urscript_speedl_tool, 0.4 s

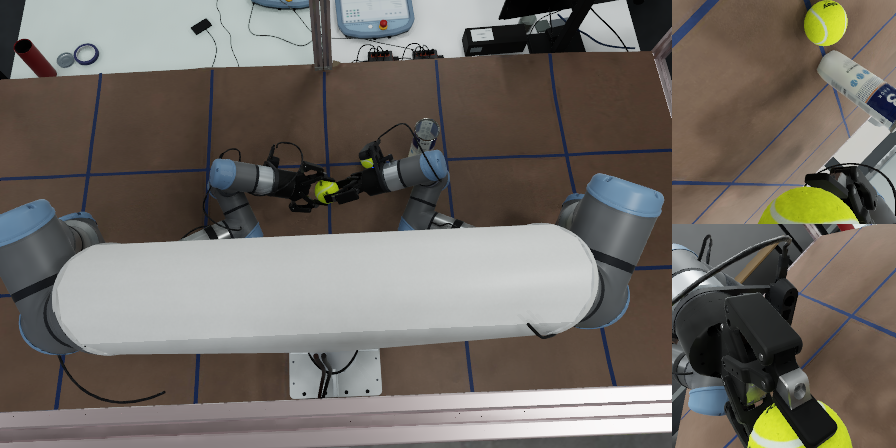R -37 1348 573, -88 47 -4, 31 63 71, 87. L -41 1348 575, 88 47 3, 31 -63 72, 68. Camera 1587, -1 94 33, 100 2 0

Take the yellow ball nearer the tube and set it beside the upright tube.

speedl(in_tool([-0.003, 0.000, -0.006, 0.01, 0.01, 0.00]), a=5) # right
rq_move(116) # right
speedl(in_tool([0.000, 0.000, 0.000, 0.00, 0.00, 0.00]), a=5) # left
rq_move(174) # left
